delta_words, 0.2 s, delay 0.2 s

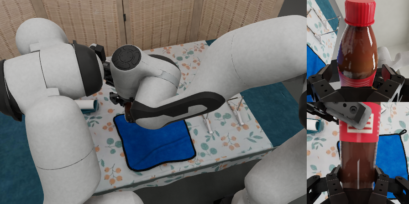R -73 725 578, -4 94 34, 99 -1 13, 53. L -82 699 653, 94 15 -30, 6 -95 -29, 85. Camera 954, 0 78 62, 100 0 0

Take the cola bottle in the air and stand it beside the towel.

R right 0 close 39 L right 2 away 2 tipaway 1
